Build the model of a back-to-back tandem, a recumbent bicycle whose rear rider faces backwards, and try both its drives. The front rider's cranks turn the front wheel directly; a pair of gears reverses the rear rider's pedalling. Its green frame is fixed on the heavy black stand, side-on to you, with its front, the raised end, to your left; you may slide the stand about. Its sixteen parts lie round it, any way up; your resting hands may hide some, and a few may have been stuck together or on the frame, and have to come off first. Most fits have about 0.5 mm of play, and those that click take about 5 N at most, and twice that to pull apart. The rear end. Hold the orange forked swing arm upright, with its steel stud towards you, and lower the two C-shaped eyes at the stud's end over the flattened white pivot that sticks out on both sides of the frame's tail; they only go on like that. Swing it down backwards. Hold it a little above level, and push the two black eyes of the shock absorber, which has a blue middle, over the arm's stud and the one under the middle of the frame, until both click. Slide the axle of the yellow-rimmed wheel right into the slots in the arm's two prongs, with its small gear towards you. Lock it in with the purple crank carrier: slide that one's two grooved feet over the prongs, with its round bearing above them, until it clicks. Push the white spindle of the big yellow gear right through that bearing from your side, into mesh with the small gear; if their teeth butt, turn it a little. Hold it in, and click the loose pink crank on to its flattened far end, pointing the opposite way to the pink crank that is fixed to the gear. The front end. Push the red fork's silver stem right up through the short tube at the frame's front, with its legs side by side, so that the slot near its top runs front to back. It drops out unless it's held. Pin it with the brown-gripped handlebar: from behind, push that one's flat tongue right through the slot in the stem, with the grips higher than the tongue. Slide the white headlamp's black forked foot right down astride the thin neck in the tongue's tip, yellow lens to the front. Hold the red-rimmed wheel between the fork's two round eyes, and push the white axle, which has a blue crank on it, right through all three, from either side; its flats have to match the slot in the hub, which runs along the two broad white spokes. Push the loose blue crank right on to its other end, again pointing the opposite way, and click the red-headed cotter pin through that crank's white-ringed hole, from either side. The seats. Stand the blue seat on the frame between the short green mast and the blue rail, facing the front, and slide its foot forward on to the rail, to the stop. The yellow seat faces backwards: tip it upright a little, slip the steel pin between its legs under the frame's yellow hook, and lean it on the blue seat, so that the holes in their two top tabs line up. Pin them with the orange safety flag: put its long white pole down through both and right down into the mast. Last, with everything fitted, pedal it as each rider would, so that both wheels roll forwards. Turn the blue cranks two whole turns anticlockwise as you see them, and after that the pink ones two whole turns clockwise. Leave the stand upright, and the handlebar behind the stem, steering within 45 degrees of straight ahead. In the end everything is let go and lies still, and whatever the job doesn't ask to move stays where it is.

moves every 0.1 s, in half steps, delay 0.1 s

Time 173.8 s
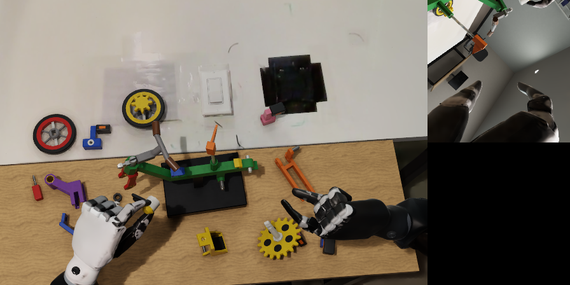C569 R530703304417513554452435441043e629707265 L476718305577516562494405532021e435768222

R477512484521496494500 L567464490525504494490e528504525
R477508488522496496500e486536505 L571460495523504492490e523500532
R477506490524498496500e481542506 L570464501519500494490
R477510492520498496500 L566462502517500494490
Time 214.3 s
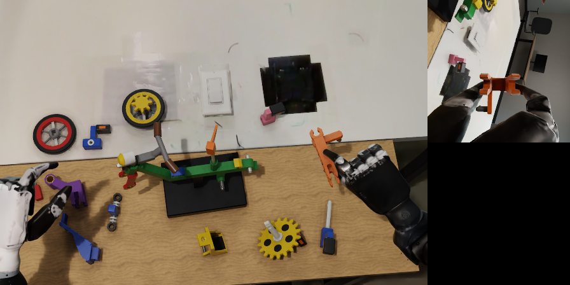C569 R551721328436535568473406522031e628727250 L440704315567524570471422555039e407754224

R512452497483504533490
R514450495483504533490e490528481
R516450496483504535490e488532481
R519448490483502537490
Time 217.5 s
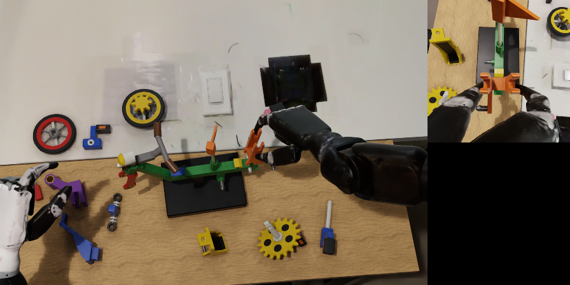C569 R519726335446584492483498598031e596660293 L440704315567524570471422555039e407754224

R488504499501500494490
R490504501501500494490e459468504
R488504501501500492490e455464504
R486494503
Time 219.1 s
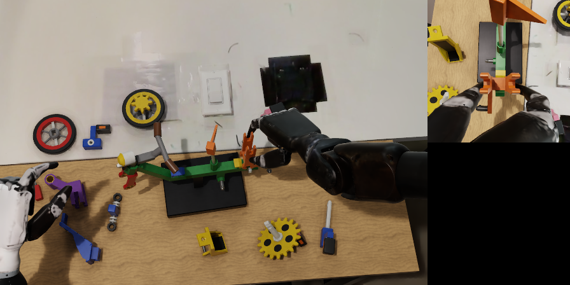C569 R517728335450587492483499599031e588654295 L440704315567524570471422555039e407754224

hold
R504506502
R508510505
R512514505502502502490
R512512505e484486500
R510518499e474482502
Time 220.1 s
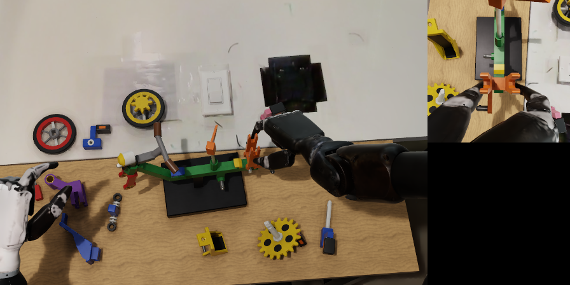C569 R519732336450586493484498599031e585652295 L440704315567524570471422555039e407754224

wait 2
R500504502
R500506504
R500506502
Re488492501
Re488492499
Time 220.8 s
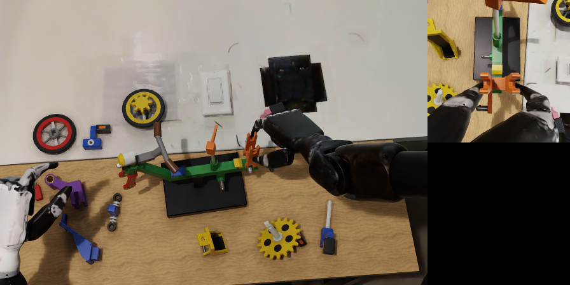C569 R518732336449586493484498599031e584652296 L440704315567524570471422555039e407754224

hold
R498496500
R498496502
hold
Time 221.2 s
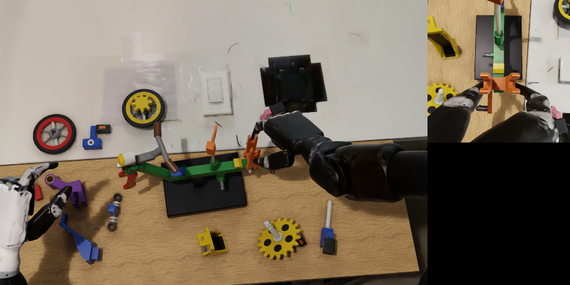C569 R519733336450586493484499599031e583652296 L440704315567524570471422555039e407754224

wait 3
R498502498
R496502498500498498490
hold
hold
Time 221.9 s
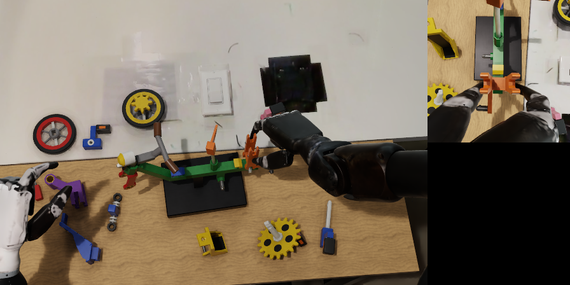C569 R519733336450586493483498599031e582652296 L440704315567524570471422555039e407754224

hold
hold
R504504500
R506504501
R504504500
R502504500
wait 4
R502504498500502502490
R502508498
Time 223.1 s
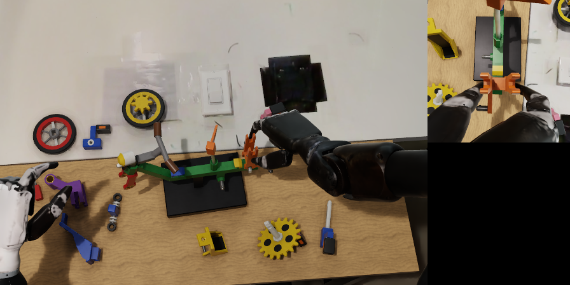C569 R519733336450586494483498599031e582652296 L440704315567524570471422555039e407754224

R502514496
R502516496
R502512496
R500510496
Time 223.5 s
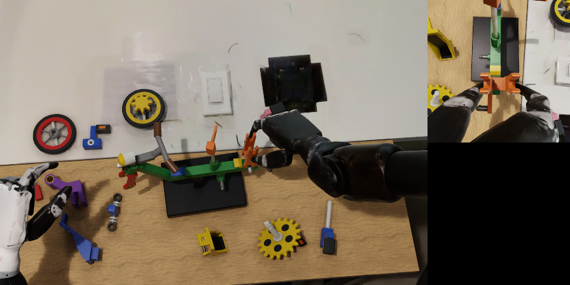C569 R519733337449586495484496599031e583653296 L440704315567524570471422555039e407754224

R502508496
R502508496
R502508496
R502508496
R502508496
R502506496
R502504498
R502504498
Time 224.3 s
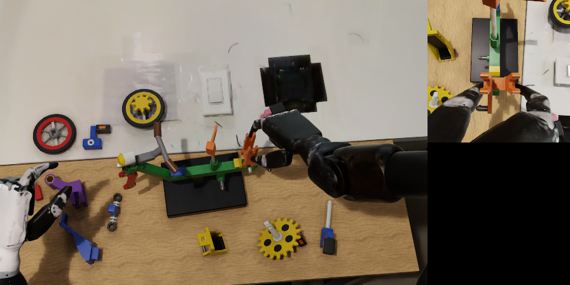C569 R518733337448585495484496599031e583653296 L440704315567524570471422555039e407754224

R502504498
R502504498
hold
hold
R500504498
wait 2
R502504498
R500488498
R498474498
R498476500
R498482502
R497484506
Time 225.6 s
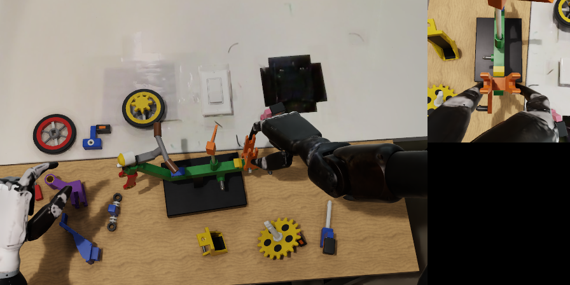C569 R518733336449586493483498599031e583652296 L440704315567524570471422555039e407754224

R498486504
R496486504
R498488504
R498494504
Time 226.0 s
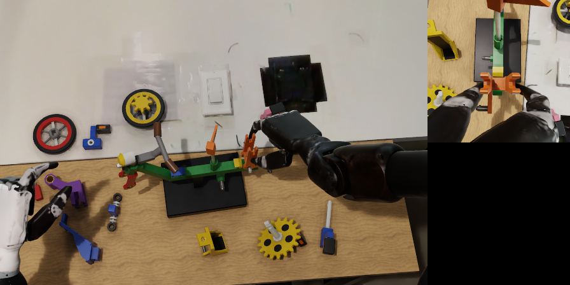C569 R518732336449586494483498599031e582652296 L440704315567524570471422555039e407754224

R500496502
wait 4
R502504498498500498490
R504508496
R502506498
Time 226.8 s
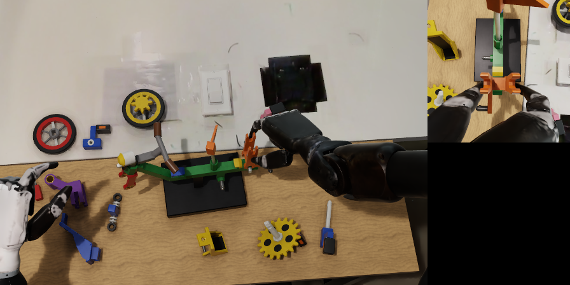C569 R518732336450586493484498599031e583651295 L440704315567524570471422555039e407754224

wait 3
R502506498
R504510498
R504508498
R500506498
hold
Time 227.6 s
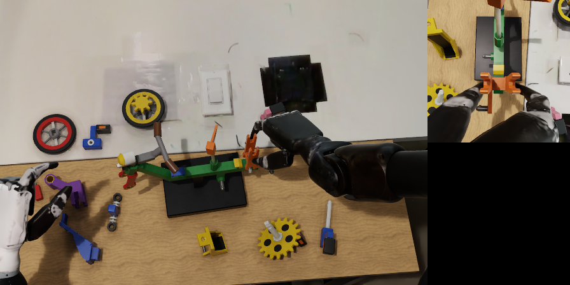C569 R519732336450586493484499599031e583652296 L440704315567524570471422555040e407754224

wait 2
R498504500
R498508498500498502490
R500512498
R500512500
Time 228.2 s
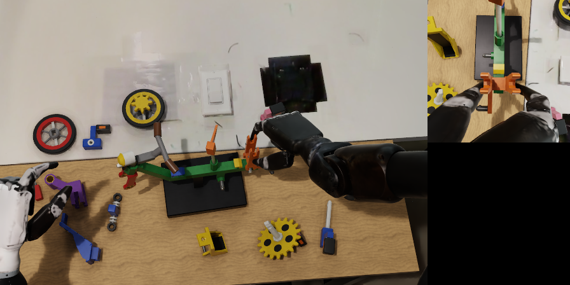C569 R519734336450586493483498599031e583653296 L440704315567524570471422555040e407754224

R498508500
R498506498
hold
hold
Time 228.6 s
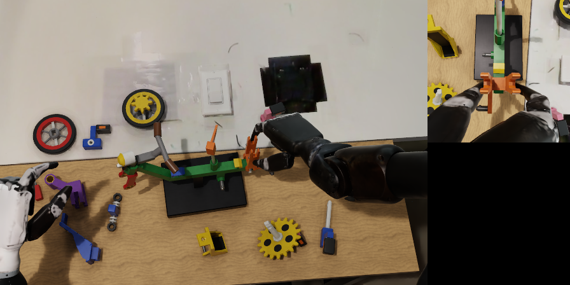C569 R519735336449586493483498599031e583654297 L440704315567524570471422555040e407754224

hold
R500508500
R500512500
R500518498
R502518498
R502518498
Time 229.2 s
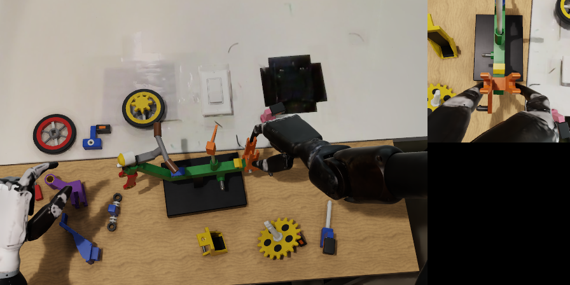C569 R519736336449586493483498599031e583655297 L440704315567524570471422555040e407754224

R502518498
R502514498
R502510498
R502504500
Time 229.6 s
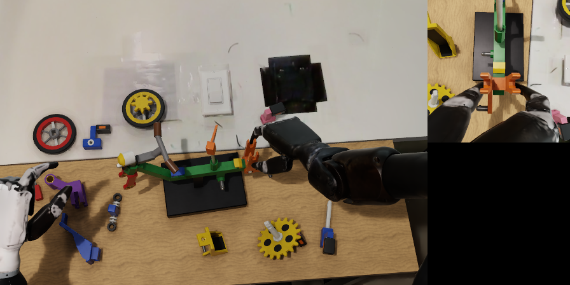C569 R519738336449586493483498599031e583657298 L440704315567524570471422555040e407754224

R502504500
R502504500
R502504500
R500504500
R500504500
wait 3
R514502503499500506490
R524502506499502512490
R537512510496504518490
R543522508496504520490
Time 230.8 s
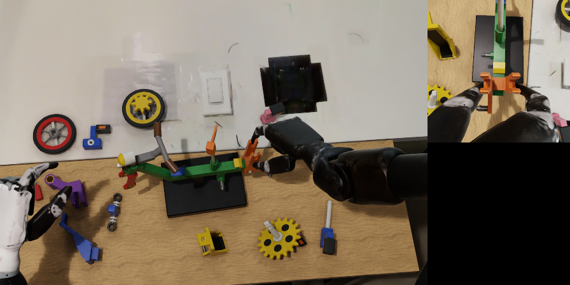C569 R520739336442581492481497598031e587660298 L440704315567524570471422555040e407754224

R537520508497506510490
R539530508495506506490e545542492
R541536508495504506490e545548492
R545544508495506506490
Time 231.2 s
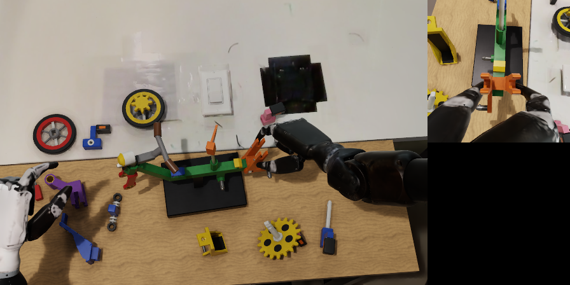C569 R522739336432573490481496598031e593666297 L440704315567524570471422555040e407754224

R541542508496508498490
R539546508497508494490
R541550508497508494490
R543554510496508496490
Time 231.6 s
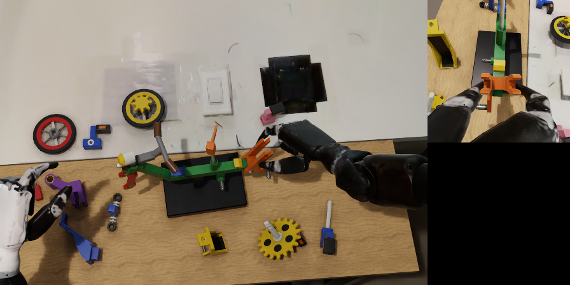C569 R523739336427567490481494598031e598670296 L440704315567524570471422555040e407754224

R543558510495508493490
R543562510495508491490
R543564508495508489490
R541564508493510487490e512532499
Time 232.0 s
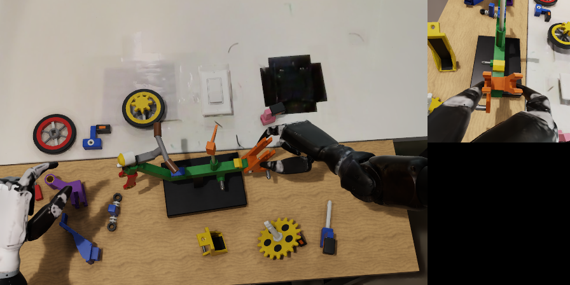C569 R523740337422562489480493598031e600674296 L440704315567524570471422555040e407754224

R541562508494510483490e510526499
R541562508494510481490
R541562508494510479490
R541562508494510479490
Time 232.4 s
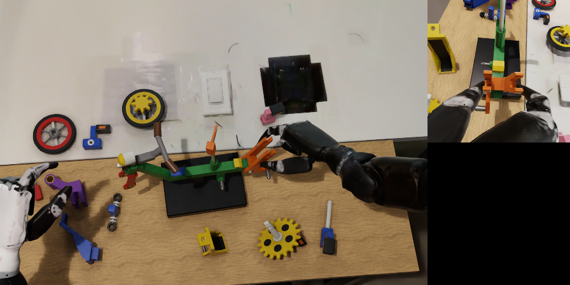C569 R523740337421561489480493598031e601675295 L440704315567524570471422555040e407754224

R541562508494510479490
R541562508494508479490
R541562508494508479490
R542562506494510479490
R542562506494510479490
R541562508494510479490
R541562508494510479490
R541562508494510479490
R500500500500500500490
hold
R502500500
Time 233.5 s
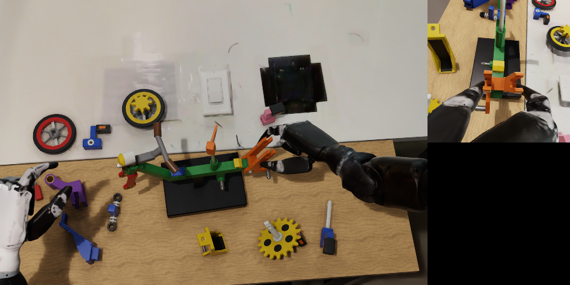C569 R523740337421561489480493598032e601675295 L440704315567524570471422555040e407754224

hold
hold
R504500502
R504500502
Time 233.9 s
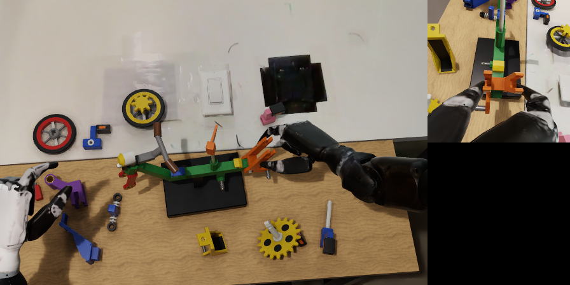C569 R523740337422561489481493598032e601675295 L440704315567524570471422555040e407754224

hold
hold
hold
R510506503500500504490
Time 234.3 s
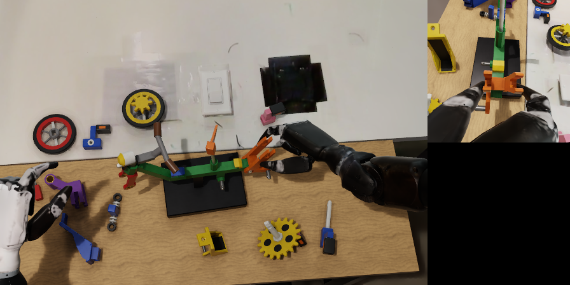C569 R523740337422562489481493598032e601675295 L440704315567524570471422555040e407754224

R518510506499500510490
R520518504497500512490
R522524504497502512490e532552485
R524530504497502510490e534560483
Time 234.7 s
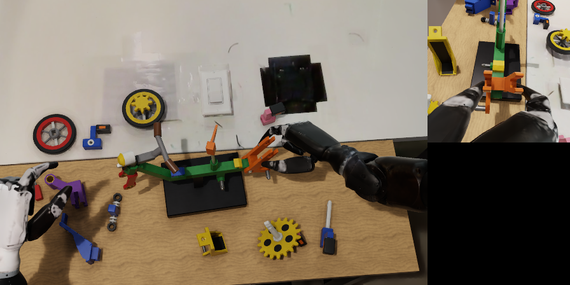C569 R524740337418556487480493598032e603679295 L440704315567524570471422555040e407754224

R528538503497504510490
R526536502
R524538504498504502490
R524542504498504500490e520552484
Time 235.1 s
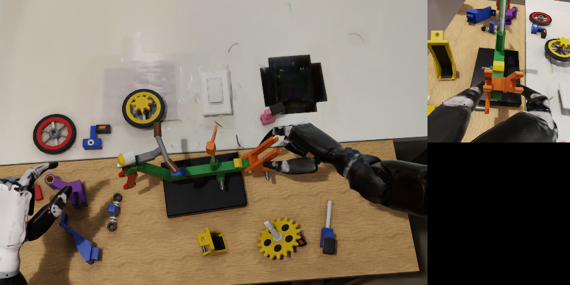C569 R525741337413547486480492598032e607687293 L440704315567524570471422555040e407754224

R526546504498504500490e524558480
R528552505496506500490
R528556505494506497490
R528558507494506495490
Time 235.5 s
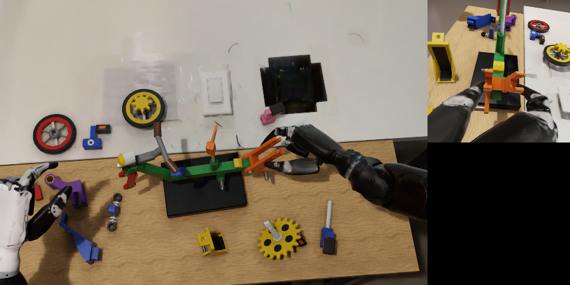C569 R526741337410541486480490597032e609694290 L440704315567524570471422555040e407754224

R528556507495506491490e514550481
R526556504495506489490e514542483
R526556504495508489490
R526554504495506487490
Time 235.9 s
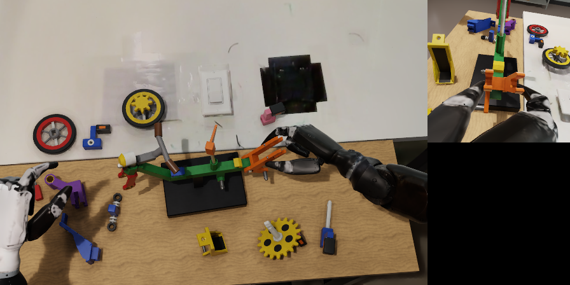C569 R526741337408538485480489597032e611698289 L440704315567524570471422555040e407754224

R526554504495506486490
R524554504495506486490
R524552504495506486490
R524552504495506486490
R524552504495506486490
R524552504495506486490
R524552504495506486490
R524552504495506486490
R524554504495506486490
R524554504495506486490
R500500500500500500490
hold
R504508500
R504508500
R506512501498500502490
R510516503498500504490
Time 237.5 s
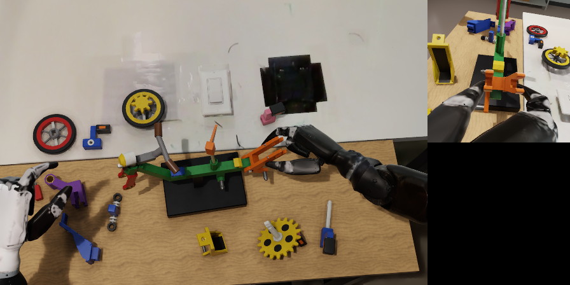C569 R526742337408537485480489597032e611699288 L440704315567524570471422555040e407754224

R512518501498502504490
R510516501e509532485
R508516501e509528487
R508518501
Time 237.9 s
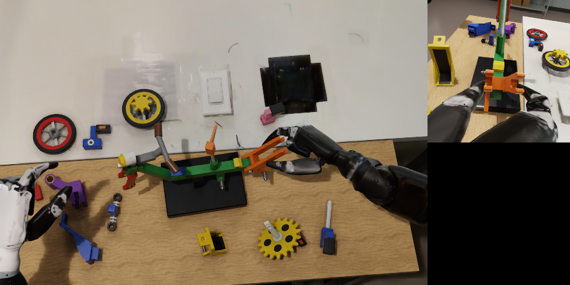C569 R527742338407534485480489597032e611702287 L440704315567524570471422555040e407754224

R508516501
R508514501
R508514501
R508514501
R506512501
R506512501
R506512503
R506512501
R506512501
R506512503
R506512501
R504510500500500498514
R502508500
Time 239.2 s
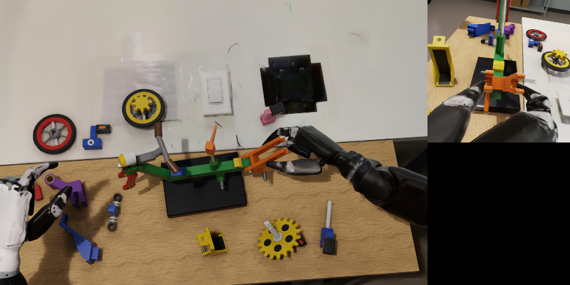C569 R527742338407533485480489597032e612704286 L440704315567524570471422555040e407754224

R502508500
R500504500498500500493e505514492
R496488500501498512493e503532486
R500494502502498520500
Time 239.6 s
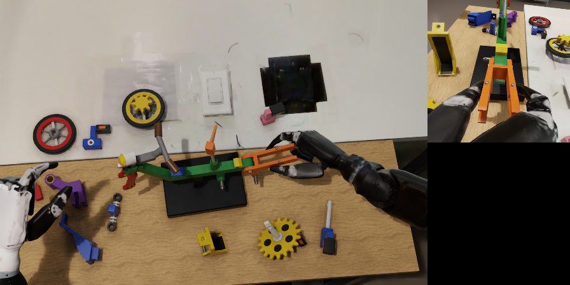C569 R529747337408537485481492598033e612706285 L440704315567524570471422555040e407754224

R506514501498500518500
R504522500496500518500
R498508498499500512500e499562472
R496508498499502514500
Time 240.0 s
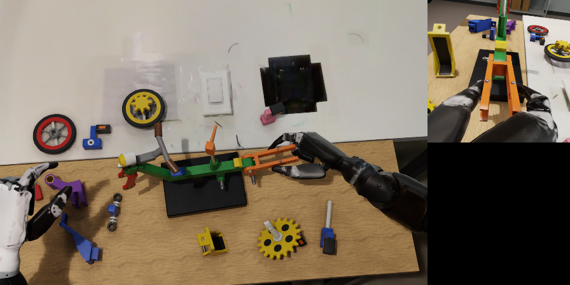C569 R530750338405528485481490598033e612716282 L440704315567524570471422555040e407754224

R496510498499500514500
R494508499499498514500
R494500497499500512500
R494500495501500510500
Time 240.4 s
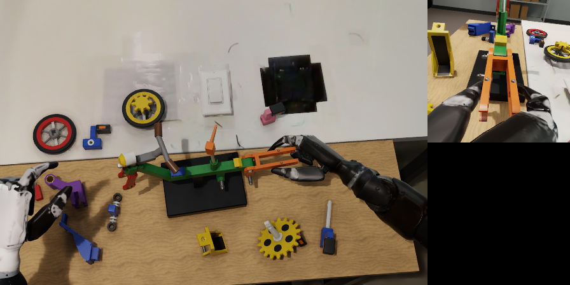C569 R530754338404523484482492598033e610725278 L440704315567524570471422555040e407754224

R494498499501500510500e484546478
R492498501501500514500
R492504499499500512500
R494500497501500508500
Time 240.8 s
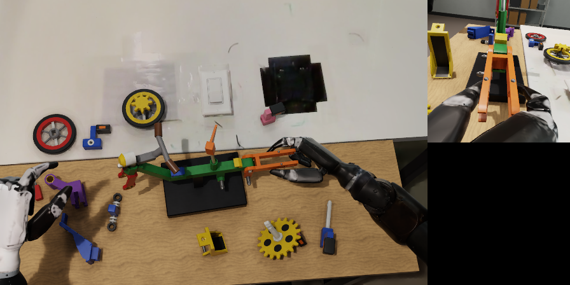C569 R530757337403518484483492598033e607733274 L440704315567524570471422555040e407754224

R496486500503500506500e493514491
R496480502503500506500
R496482502
R498484502
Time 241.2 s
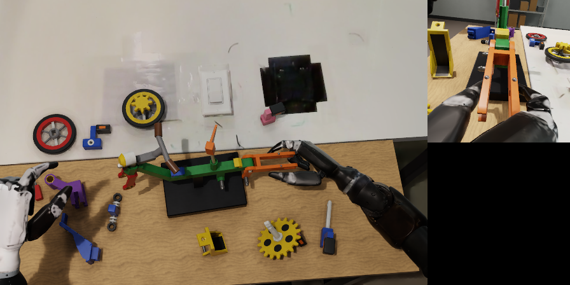C569 R529757337403517485483492598033e606736273 L440704315567524570471422555040e407754224

R498484504
R498486502
R498490502
R498492500
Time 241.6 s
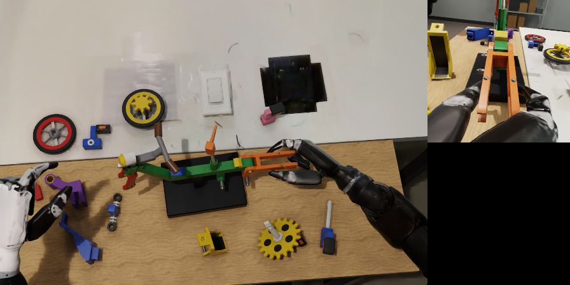C569 R529756338402516485484491598033e606736273 L440704315567524570471422555040e407754224

R500496500
hold
hold
hold
R502504500500500498533
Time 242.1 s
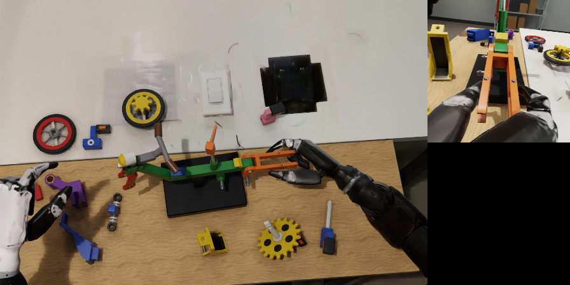C569 R529756338402516485483491598033e606736273 L440704315567524570471422555040e407754224

R502508500498500498533
R502508500498500498516
R500504500500500500505e495512491
R500502500e495512491
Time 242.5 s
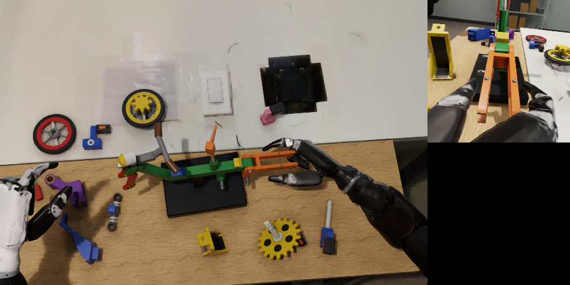C569 R529756337403516484482491598055e606736273 L440704315567524570471422555040e407754224

R500504502
R526518506
R551524511
R571522515492506495500
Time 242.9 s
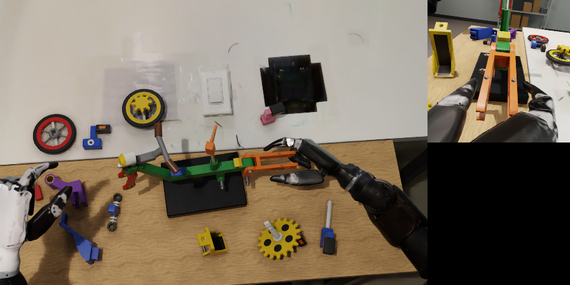C569 R532756338403518482480490598055e605738271 L440704315567524570471422555040e407754224

R573522511486508495500
R558520505489504493500
R565508510487506489500e521490490
R574498507483504484500e527484490
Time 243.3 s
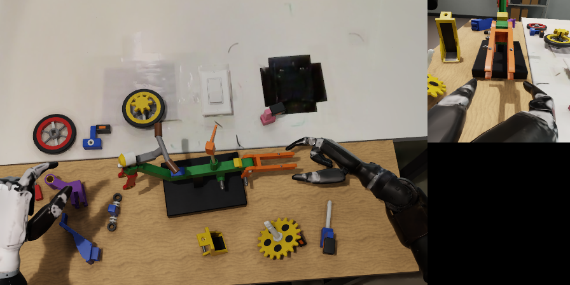C569 R543760339404520483482498598055e606740268 L440704315567524570471422555040e407754224

R582494508483506484500
R580478501484502478500
R578462499483500472500
R520438504501496470496
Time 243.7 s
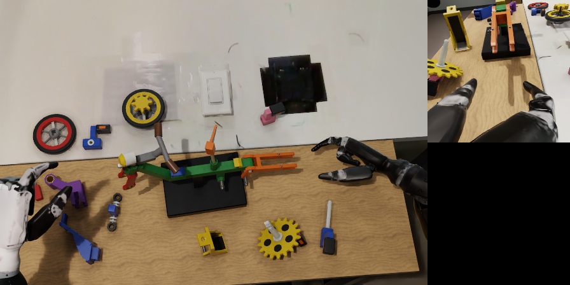C569 R557760339407530481485514598055e612735267 L440704315567524570471422555040e407754224

R457418510521494472500
R427426507530494475500
R431442504530498475500
R450472497520498484500
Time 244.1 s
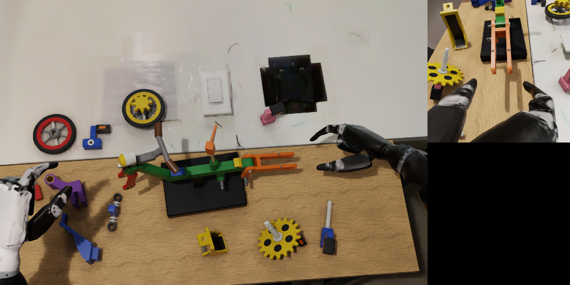C569 R549747341416552485486505599055e617727269 L440704315567524570471422555040e407754224

R466492495509498495500e489508507
R478506498
R480508498
R482506498502500500500
